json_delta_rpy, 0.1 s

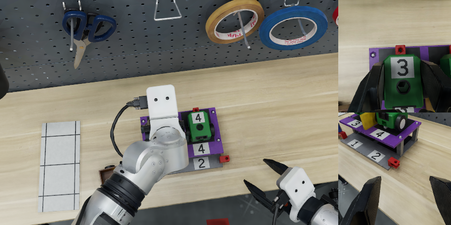R 231 -131 58, 70 58 -41, 63 -77 -1, 55. L 347 45 78, 57 3 -82, 3 -100 -1, 40. Camera 107 55 787, 35 -3 -94, -10 -100 0

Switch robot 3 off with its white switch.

{"right": {"grip": 0.68}, "left": {"position": {"x": -0.2, "y": 0.0, "z": -0.4}, "grip": 0.35}}
